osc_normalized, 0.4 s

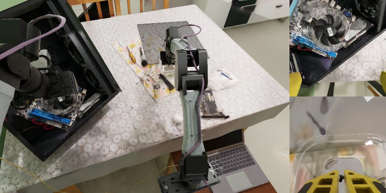R 574 -357 36, 47 -13 -87, -25 -97 1, 6. L 276 145 315, 49 -2 -87, 0 -100 2, 94. Camera -124 -5 719, 59 -18 -78, -30 -95 -1

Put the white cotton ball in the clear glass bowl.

[0.000, 0.000, 0.000, 0.000, 0.000, 0.000, 0.56, 0.000, 0.000, 0.000, 0.000, 0.000, 0.000, -1.00]
